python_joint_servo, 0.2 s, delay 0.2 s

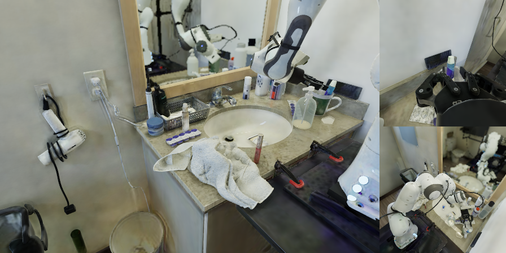R joints -17 38 -5 -110 -63 99 -32, 385 -401 137, -59 -74 -31, -78 63 -1, 51. Camera -99 622 503, 72 -46 -51, -54 -84 -1
arm.servo_j([-0.297, 0.669, -0.082, -1.924, -1.104, 1.723, -0.560])
arm.gripper.move(0.051)

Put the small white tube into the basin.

arm.servo_j([-0.272, 0.558, -0.004, -1.902, -0.958, 1.700, -0.699])
arm.gripper.move(0.050)
